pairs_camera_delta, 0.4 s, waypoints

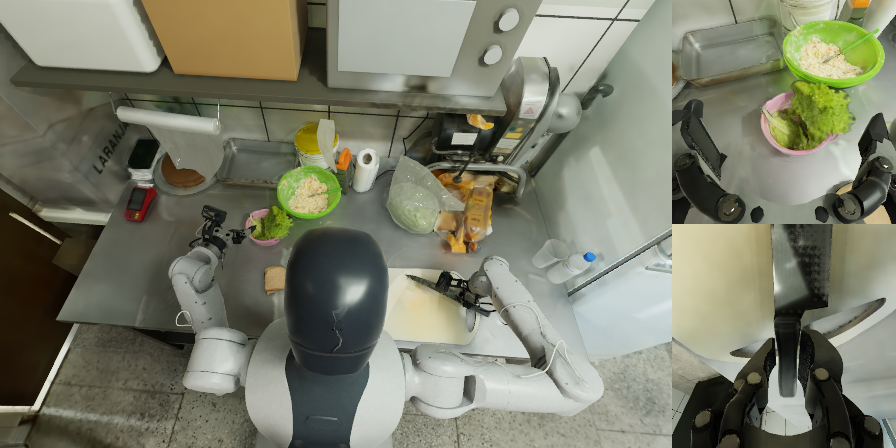R 466 281 1137, 1 53 85, 50 -73 46, 20. L -331 -15 1068, 33 -64 69, 94 31 -15, 121. Camera 1167, 1 -51 -86

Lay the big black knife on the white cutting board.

R: position x=-67 y=-46 z=+50 rotation rx=+0.9 ry=-14.3 rz=-21.4 grip=-20
